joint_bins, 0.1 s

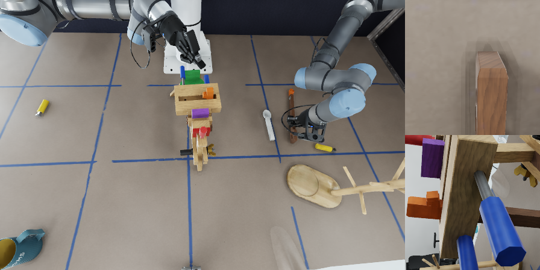R joints 6 -59 105 -30 47 113, 375 46 300, 74 61 -30, -24 -19 -95, 0. L joints -50 -105 -86 -98 -132 -26, 462 487 18, -26 7 -96, -25 -97 0, 15. Camera 807 5 703, -41 7 -91, 6 100 5

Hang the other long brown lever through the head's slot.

128 128 128 128 128 128 0 127 128 126 130 128 129 0
